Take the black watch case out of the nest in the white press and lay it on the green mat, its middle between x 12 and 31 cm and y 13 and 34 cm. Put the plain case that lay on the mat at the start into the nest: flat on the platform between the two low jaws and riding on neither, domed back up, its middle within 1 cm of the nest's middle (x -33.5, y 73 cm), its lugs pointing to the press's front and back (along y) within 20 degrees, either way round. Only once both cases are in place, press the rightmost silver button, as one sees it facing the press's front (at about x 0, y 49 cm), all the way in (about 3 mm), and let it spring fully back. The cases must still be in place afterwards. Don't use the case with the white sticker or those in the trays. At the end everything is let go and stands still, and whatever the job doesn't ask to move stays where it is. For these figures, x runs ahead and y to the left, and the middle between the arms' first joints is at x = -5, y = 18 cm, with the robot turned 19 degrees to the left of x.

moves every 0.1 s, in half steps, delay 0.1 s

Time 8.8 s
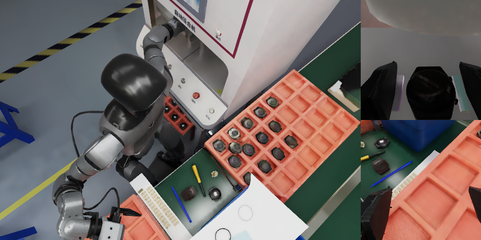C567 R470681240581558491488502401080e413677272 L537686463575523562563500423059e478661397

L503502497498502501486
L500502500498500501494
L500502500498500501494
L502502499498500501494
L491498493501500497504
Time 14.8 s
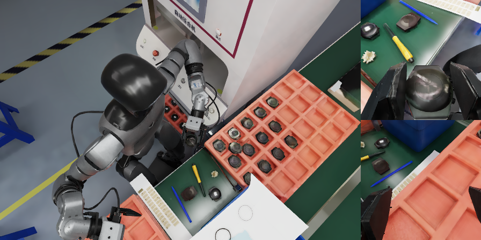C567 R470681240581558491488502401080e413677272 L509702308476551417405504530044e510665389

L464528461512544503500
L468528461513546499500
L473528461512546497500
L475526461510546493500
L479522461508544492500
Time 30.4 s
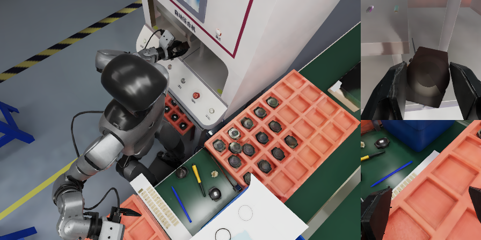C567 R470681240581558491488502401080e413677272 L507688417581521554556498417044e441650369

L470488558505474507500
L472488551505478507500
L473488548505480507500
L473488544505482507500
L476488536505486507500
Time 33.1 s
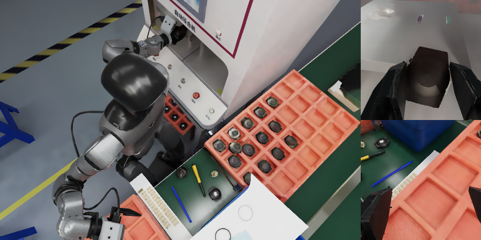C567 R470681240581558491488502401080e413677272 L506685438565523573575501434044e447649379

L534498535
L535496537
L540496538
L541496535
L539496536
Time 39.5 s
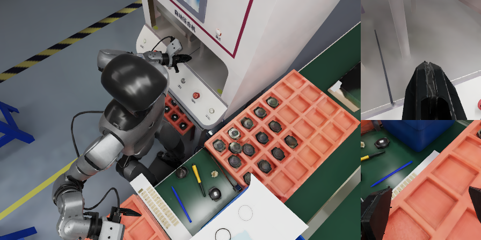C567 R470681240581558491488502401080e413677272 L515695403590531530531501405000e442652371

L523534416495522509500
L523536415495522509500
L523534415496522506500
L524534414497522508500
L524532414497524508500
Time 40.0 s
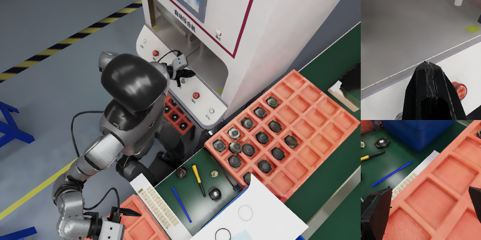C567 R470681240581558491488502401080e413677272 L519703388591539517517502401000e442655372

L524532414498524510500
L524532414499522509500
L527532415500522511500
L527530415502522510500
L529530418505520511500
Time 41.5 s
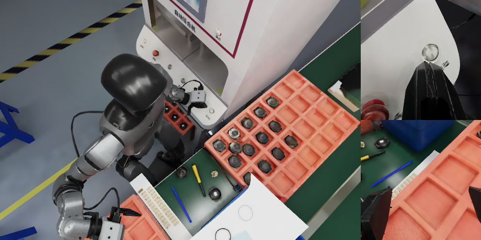C567 R470681240581558491488502401080e413677272 L531720358582558497487514402000e457675383

L509498464496508502500e529512516
L505498465494508500500
L500498474492504501500
L501494476491504499500
L501494476493504499500
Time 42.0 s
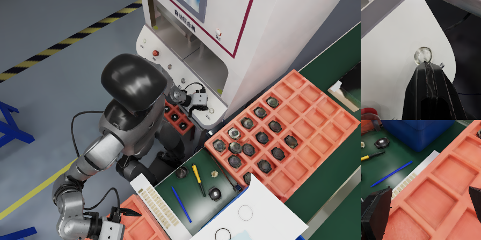C567 R470681240581558491488502401080e413677272 L532721356581559496484516403000e461676385

L501492478492504497500
L501490478492504497500
L501490482492502497500
L501494487
L501496493
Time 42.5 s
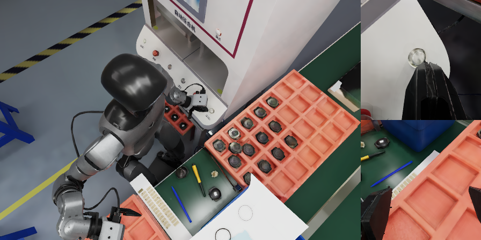C567 R470681240581558491488502401080e413677272 L532720354581559494483513402000e461677385

L500498496
hold
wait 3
L502504506
L506506508
L507510512
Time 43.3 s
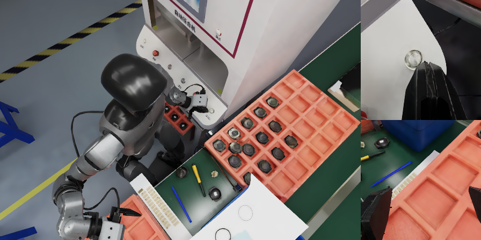C567 R470681240581558491488502401080e413677272 L532720353581558493483511402000e461677384

L508512514
L510512513
L509510511e516498513
L508512510e516498513
L507514510
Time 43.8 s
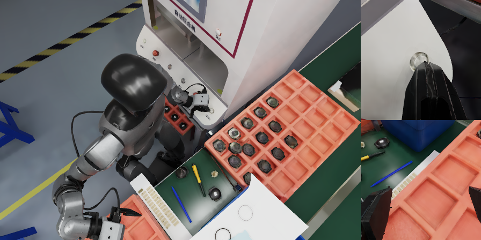C567 R470681240581558491488502401080e413677272 L534722354581558492482512402000e462677385

L505512511
L507510510
L508510510
L509510511
L507510510
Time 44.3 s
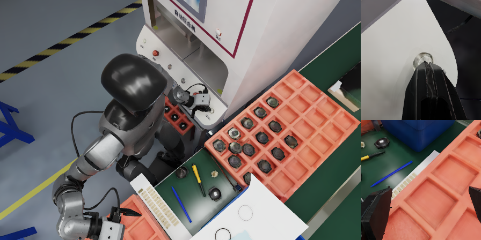C567 R470681240581558491488502401080e413677272 L536724356581558492483512402000e464678386

L507508510
L507508510
L505508511
L505508513
L504508516e513496510
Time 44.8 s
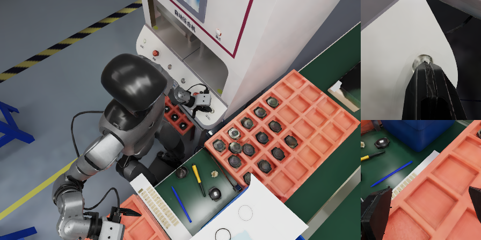C567 R470681240581558491488502401080e413677272 L537725355581557491482510402000e465678386

L500500500500500500500
hold
hold
hold
L491488493
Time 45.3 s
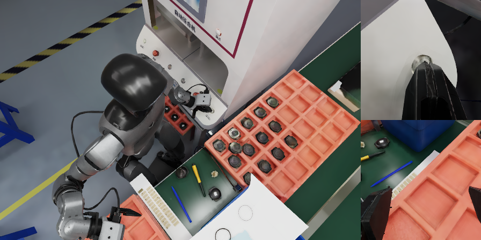C567 R470681240581558491488502401080e413677272 L537724355582557490481510402000e466678387

L479476485
L472470479
L471470478
L473468477502502499540
L470466476502502499540
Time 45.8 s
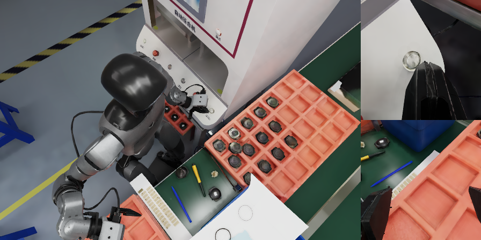C567 R470681240581558491488502401080e413677272 L532720352581558490482509402006e463675387

L480478484500502500540
L491490493500500500540
L497498499502500499534
L497500499502500499518
L498500501502500499505
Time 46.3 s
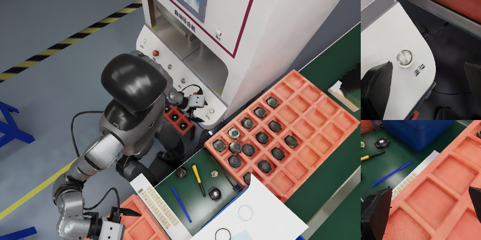C567 R470681240581558491488502401080e413677272 L529716349581557490481509402076e462674387

hold
hold
hold
hold
hold
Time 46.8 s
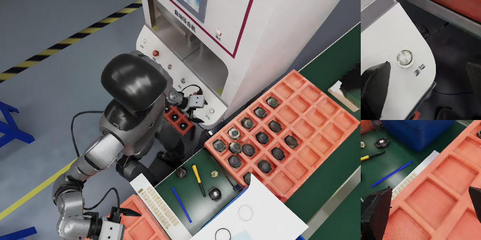C567 R470681240581558491488502401080e413677272 L529716349581557490481510402079e461674387

hold
hold
hold
hold
hold
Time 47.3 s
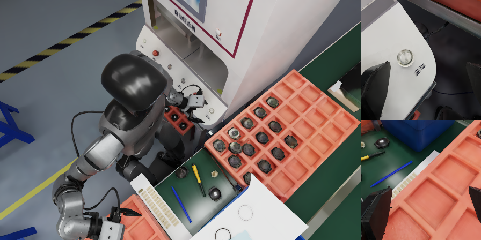C567 R470681240581558491488502401080e413677272 L529716349581557490481510402079e461674387

hold
hold
hold
hold
hold
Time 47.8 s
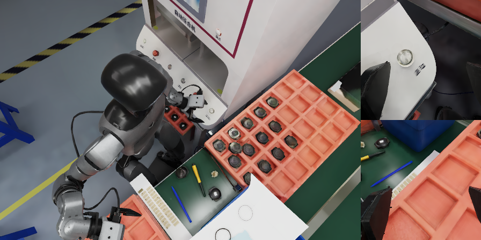C567 R470681240581558491488502401080e413677272 L529716349581557490481510402079e461674387

done
